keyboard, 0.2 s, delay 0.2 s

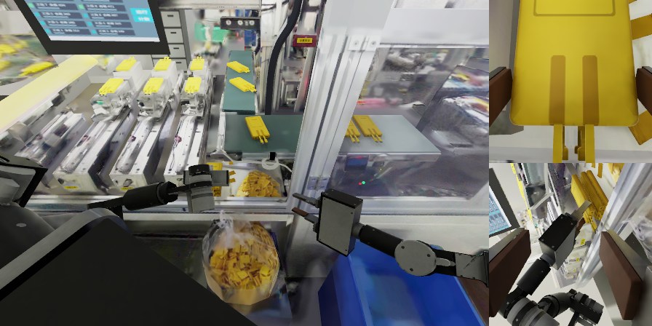R 155 529 415, -67 29 68, 3 93 -36, 40. L -121 658 611, -2 81 59, 100 1 2, 68. Base. Head 32 42. Camera 729, 1 67 74, 100 -1 0

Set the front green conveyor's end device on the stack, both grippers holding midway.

L> a1 f5 w4 x12
